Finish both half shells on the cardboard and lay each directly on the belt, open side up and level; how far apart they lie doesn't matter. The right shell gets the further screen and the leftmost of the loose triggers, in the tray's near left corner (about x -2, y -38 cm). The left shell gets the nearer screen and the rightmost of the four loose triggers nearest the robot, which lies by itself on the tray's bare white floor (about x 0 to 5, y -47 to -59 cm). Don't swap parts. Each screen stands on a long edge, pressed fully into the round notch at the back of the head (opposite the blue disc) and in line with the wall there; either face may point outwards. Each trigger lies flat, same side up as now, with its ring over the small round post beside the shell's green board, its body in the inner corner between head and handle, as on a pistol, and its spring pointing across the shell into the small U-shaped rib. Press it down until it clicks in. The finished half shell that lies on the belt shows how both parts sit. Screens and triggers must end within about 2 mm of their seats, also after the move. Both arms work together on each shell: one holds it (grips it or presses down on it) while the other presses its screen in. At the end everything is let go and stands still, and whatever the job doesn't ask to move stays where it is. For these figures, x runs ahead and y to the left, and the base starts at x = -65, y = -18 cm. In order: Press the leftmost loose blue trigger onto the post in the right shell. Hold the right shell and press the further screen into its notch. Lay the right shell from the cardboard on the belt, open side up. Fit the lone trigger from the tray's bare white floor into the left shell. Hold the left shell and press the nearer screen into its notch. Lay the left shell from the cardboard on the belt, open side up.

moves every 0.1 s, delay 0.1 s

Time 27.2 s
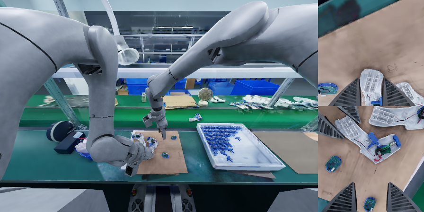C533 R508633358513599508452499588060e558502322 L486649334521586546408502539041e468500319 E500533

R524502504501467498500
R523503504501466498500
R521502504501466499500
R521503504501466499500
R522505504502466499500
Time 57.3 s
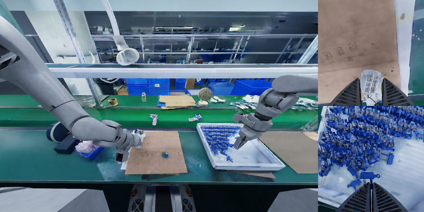C533 R618630333500600500595500531002e635517267 L468639345515586549403503524041e418492309 E500533

R437497501499487499500 L514506470501516500500e442539456
R438498501499487498500 L529510462500511500500e479538490
R438500501498487498500 L536518457498504499500
R438501501498486498500 L533524459497500500500
R437503500499486499500 L522525469496499500500
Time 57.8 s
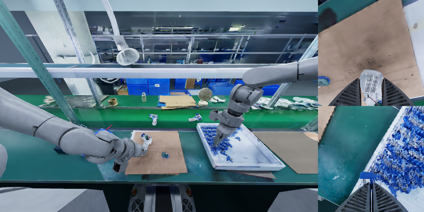C533 R586627335501600500587500550002e628505284 L478642333523584548409501542041e396509297 E500533

R437503500499487499500 L512525477496500499500e502534507
R437504500499487499500 L503516491e494524496
R437505501499487498500e458499545 L497513493
R437507500499487498500e454505542 L498506497
R438509499498487499500 L499502499
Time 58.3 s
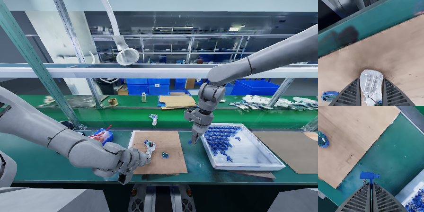C533 R553626337502600500573498568002e609499305 L483649327524586546409503542041e398520302 E500533

R437509500499487499500 Le495506495
R435509501499488499500 Le494507494
R435510501499488499500 L499503497
R436510500499487499500
R436511498499487498500e438527517
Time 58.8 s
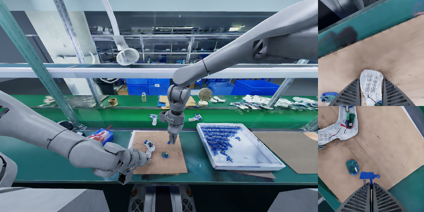C533 R521629340503600501557498582002e582503320 L482650327523586546409503542041e397522300 E500533

R436512499499487498500e436531511
R441516498499488498500
R443517498499488499500 Le495506495
R460520497499492499500 Le495506494
R477524494498496499500 L499501498
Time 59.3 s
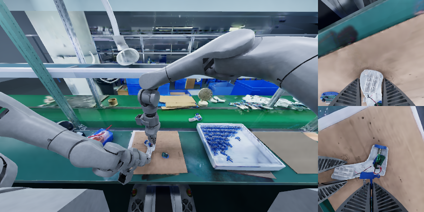C533 R493633342504600502541497591002e555514324 L483650327524586546409503542041e397522300 E500533

R491520495
R498515495e494505499
R501509498e498499500
R499503501
hold
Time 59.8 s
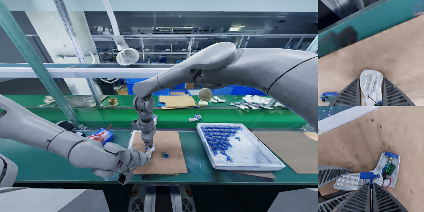C533 R488641340505600500537499593002e547521322 L482650327524586546409503541041e396523299 E500533

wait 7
R500501501
R500502502500500498500
R501505502499499496500
R502508500498499495500
R502510498498500497500
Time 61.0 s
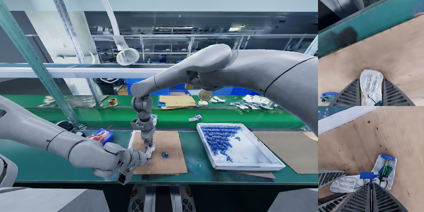C533 R487642342507600500537497593002e544522321 L482650327524586546409503542041e396523299 E500533

R501509497
R502506497e495500498
R501506498e495500498
R498505499
R499505499
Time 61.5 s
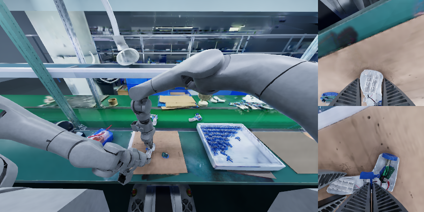C533 R488645342509600499537498593002e541524320 L482650327524586546409503542041e396523299 E500533

R500505499
R500504498
R500503499
R499502499
R499502499
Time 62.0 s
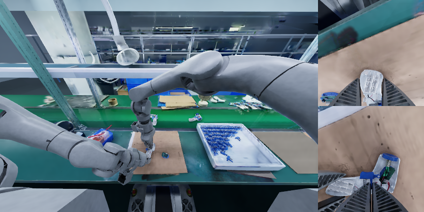C533 R488647342510600499537498593002e541525320 L482650327524586546409503542041e396523299 E500533

R500502499
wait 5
R499502499
R499502499
R500502500
hold
hold
R500500500
hold
hold
hold
R500500500500500500514
R500500500500500500509
R500500500500500500505
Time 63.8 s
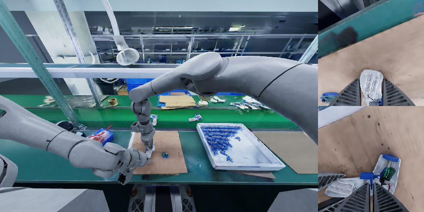C533 R488647342509600499537498593008e541526320 L482650327524586546409503542041e396523299 E500533

hold
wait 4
R501495500
R501489500
R501477500500498500500
R501468501500496500500
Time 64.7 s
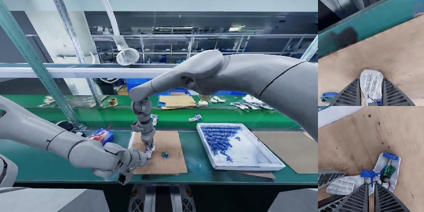C533 R488646341509600499537498593011e541524320 L482650327524586546409503542041e396523299 E500533

R506472499500486499540
R512479498500477498540
R516487491499470497533
R519492490499465496514e511471500
R517495489499463497507e512468499
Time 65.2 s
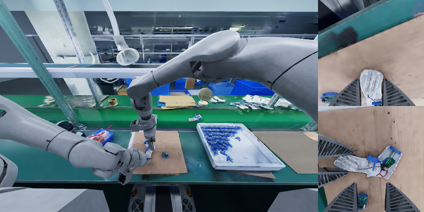C533 R494636339513599502501498600057e545514321 L482650327524586546409503542041e396523299 E500533

R518496491500463497500
R517497491501463497500
R517498491501463497500
R518500491502463497500e518480498
R518502490502463498500e519483498
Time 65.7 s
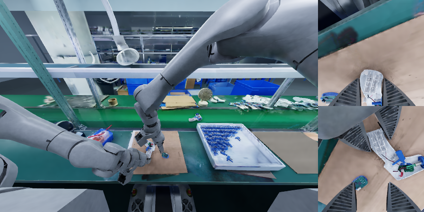C533 R502635335515598511444499583060e550500320 L482650327524586546409503542041e396523299 E500533

R519505488501465498500
R517504489502465498500
R511502493502473499500
R508502494501482499500e507491497
R503500499501491500500e505498500
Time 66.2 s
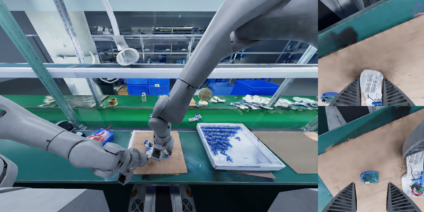C533 R510638331508597522406500534060e557491318 L482650327524586546409503542041e396523299 E500533

hold
hold
R498499502
R498499502
R499500502
hold
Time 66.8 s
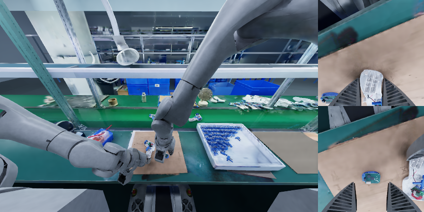C533 R511638330507597523404500529060e558490318 L482650327524586546409503542041e396523299 E500533

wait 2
R500501501500500500495
R500503501500500500495
R501509501500500500493
R502514501
R501520500
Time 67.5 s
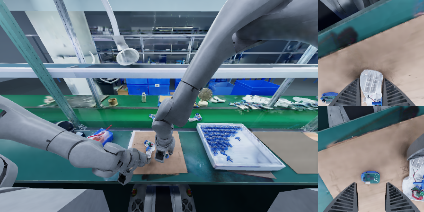C533 R511640331506597523404499529053e558492318 L482650327524586546409503542041e396523299 E500533

R500524500
R500523499e499526509
R500520499e502525508
R502515498
R502509499
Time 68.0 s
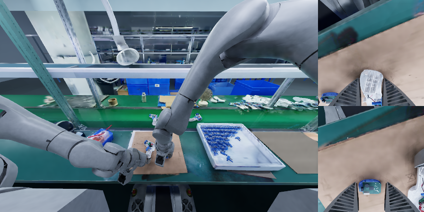C533 R511649331506597524404499528052e557500321 L482650327524586546409503542041e396523299 E500533

R501504500500501499495
R500502500500500500495
R500501500500500500490
R500501499500500500490
R501501499500500500490
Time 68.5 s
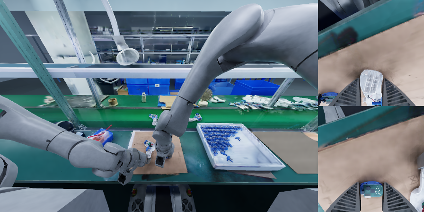C533 R511651331506597523404499529042e557502322 L482650327524586546409503542041e396523299 E500533

R501501499500500500490
R501501499500500499495
R501501499500500499495
R500501500500500500495
R500501500500501500505
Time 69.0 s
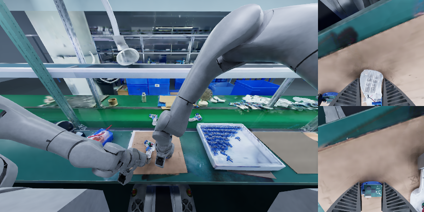C533 R511651331507597524404499529040e556502322 L482650327524586546409503542041e396523299 E500533

R501501499
hold
hold
hold
R500494499
R500488499
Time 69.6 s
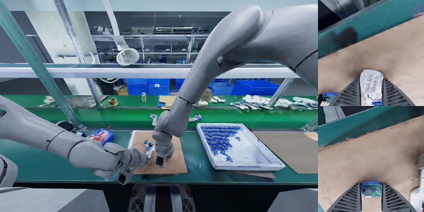C533 R511651331507597524404499529040e556503322 L482650327524586546409503542041e396523299 E500533

R499478501497503501500
R497472502494506503500
R493476505488515507500
R491483507482522510500
R488489509479526515500e561525501
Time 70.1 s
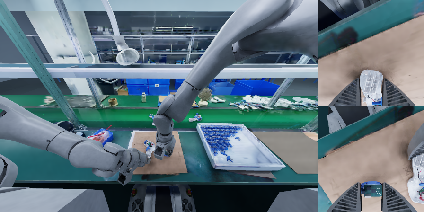C533 R512642330506599514408500539040e565497321 L482650327524586546409503542041e396523299 E500533

R488493508479528517500e562535498
R489496506480530519500
R489496507481529521500
R490496508483529523500
R491497508486529524500
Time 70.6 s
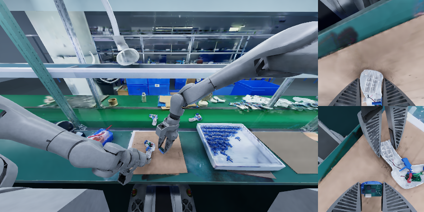C533 R506638334471594481440497580040e595513317 L482650327524586546409503542041e396523299 E500533

R493498508489529525500
R493497508490528526500e552546456
R493498507493528528500e547549449
R492499507495529528500
R494499504497528528500
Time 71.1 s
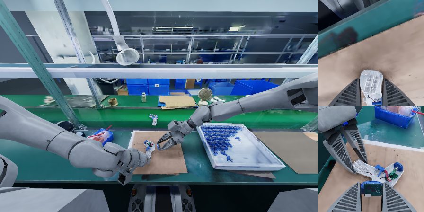C533 R501636339426567494487494599040e619533299 L482650327524586546409503542041e396523299 E500533

R494500504500528528500
R494505502501524524500
R494510500502520520500
R490513501502511512500e491536490
R487519497499504505500e488528498
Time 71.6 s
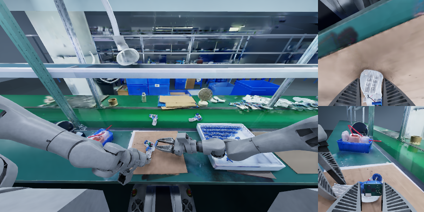C533 R497637344410532530530495595040e625552282 L482650327524586546409503542041e396523299 E500533

R489516500
R492511501
R496503504
R498500503
R499498503
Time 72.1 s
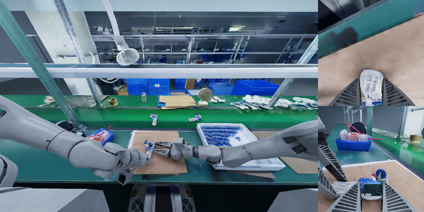C533 R494643343410530531531496595040e622560282 L482650327524586546409503542041e396523299 E500533

R499497504
R499497504
R499497504
R500498503
R500499502
hold
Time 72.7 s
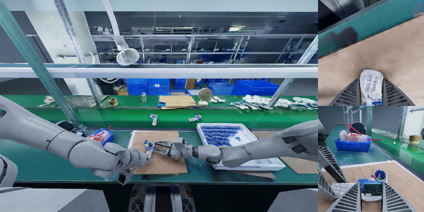C533 R494643343410530531532496595040e621560282 L482650327524586546409503542041e396523299 E500533

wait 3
R500501500
R500503500
R500505499
R500507498
R500507499
R500505499
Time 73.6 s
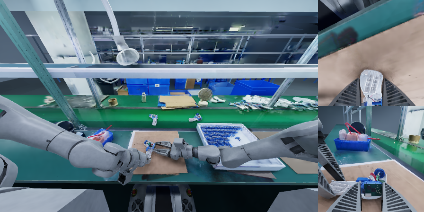C533 R494644344410529532532496595040e621561283 L482650327524586546409503542041e396523299 E500533

R499505499
R500507498
R500507498
R501507498
R501508498500501499500
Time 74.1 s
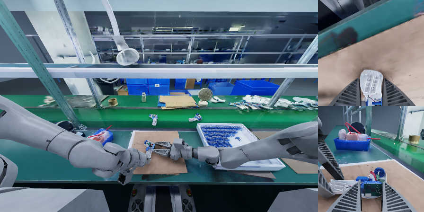C533 R493645344410528532532496595040e620562283 L482650327524586546409503542041e396523299 E500533

R501507498
R501505498
R501504498
R501504498
R501503498
R500503498
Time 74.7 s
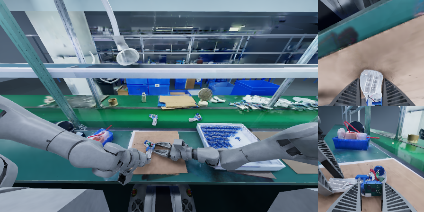C533 R493646344410529533533496594040e620563283 L483650327524586546409503542041e396523299 E500533

R500502498
R500502498
hold
R500501499499500500514
R500501499499500500513
R500501499500500500509
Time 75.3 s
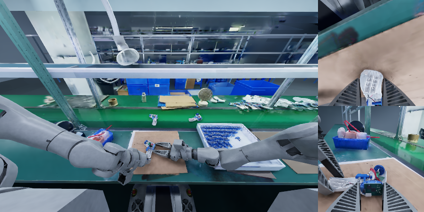C533 R494647344410529533533496594047e620563283 L483650327524586546409503542041e396523299 E500533

hold
hold
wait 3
R503498498
R507496497
R514491495
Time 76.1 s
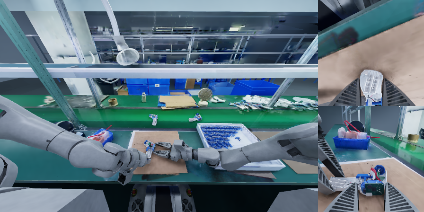C533 R494647343410529533533496594051e620562282 L483650327524586546409503542041e396523299 E500533

R519485495 L500499500
R522478495 L500493500
R523474496 L500487501
R523469497 L497480515501499500500
R524465497 L494477529501497500500
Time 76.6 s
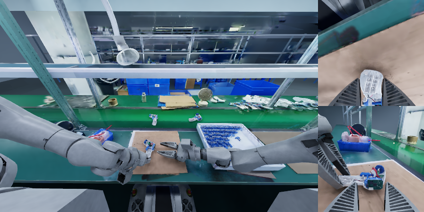C533 R503638339410529532533496594051e627555275 L482647327523586545409503541041e395520298 E500533

R519470499 L490478552501495500500
R514478502 L485482568501494500500
R507488502 L481486576502494500500e504482503
R503495502 L481490576502494501500e507489507
L480497572500493501500
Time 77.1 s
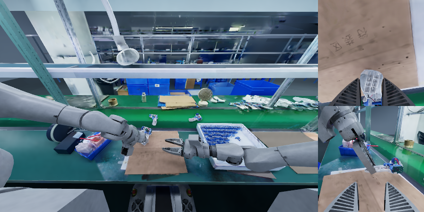C533 R510629338410529533533496594051e632547267 L476638355519585548405503532041e396510298 E500533

L481503568499494500500
L481504570500494500500
L481506571500494501500
L482510570500494501500
Re500494507 L483513570500494501500e530517526
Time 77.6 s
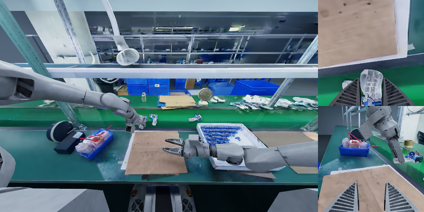C533 R510628338410529533533496594051e632547267 L467638388514586550402503521041e405507306 E500533

Re500494509 L487519556499495501500e528523523
R499494507 L488529539498495500500
R500499503 L495532518
L500530507
R501502499 L503523500
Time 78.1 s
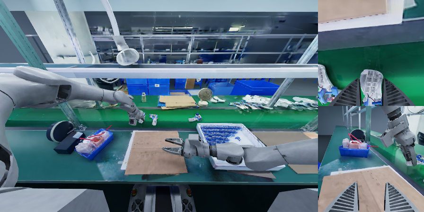C533 R510628338410529533533495594051e632546269 L460648413509586551401503512041e418517317 E500533

L501516500
Re499494508 L502509501500501500518
Re499493509 L501505502501501500518
R499496504 L501501502501500500513
hold
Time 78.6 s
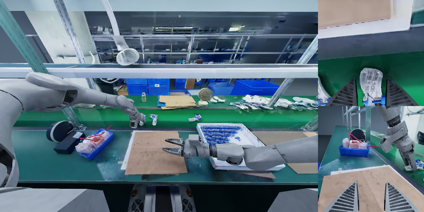C533 R510628338410529533533495594051e632545270 L460654413509586551401502513056e420521318 E500533

R501502499 L501499500
R500501499 L502498500
L502487501500500500533
L501476501500500500533
L501465501500501500518
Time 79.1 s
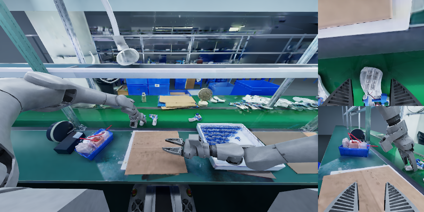C533 R510628338410529533533495594051e632544271 L460651413508586551401502512079e419519317 E500533

Re499494508 L500460501
Re499494509 L500466502
R499497503 L500475502
L501488501
R501502500 L501495501e496501498
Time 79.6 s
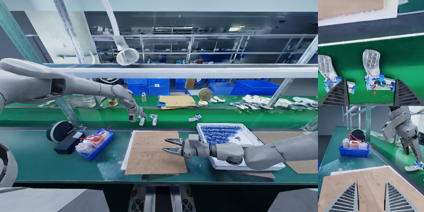C533 R510628338410529533533495594051e632543273 L460638413508586551401502513088e416511315 E500533

R501502499 Le496503499
L499502498
L499502498
hold
hold
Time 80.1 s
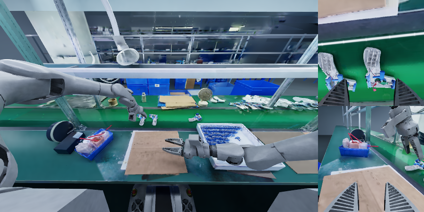C533 R510628337410529533533496594051e632543273 L460637413509586551401502513088e415511314 E500533

hold
hold
hold
hold
hold
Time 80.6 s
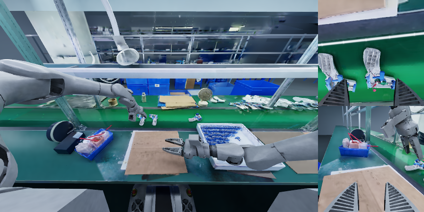C533 R510628337410529533533496594051e632543273 L460637413509586551401502513088e415511314 E500533

hold
hold
hold
hold
hold
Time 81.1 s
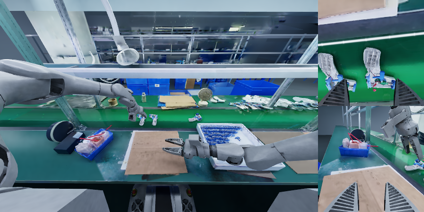C533 R510628337410529533533496594051e632543273 L460637413509586551401502513088e415511314 E500533

hold
hold
hold
hold
hold
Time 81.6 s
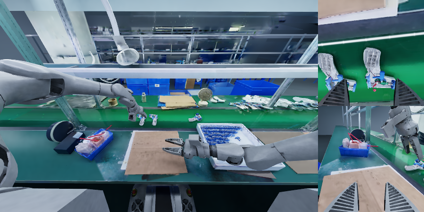C533 R510628337410529533533496594051e632543273 L460637413509586551401502513088e415511314 E500533

done
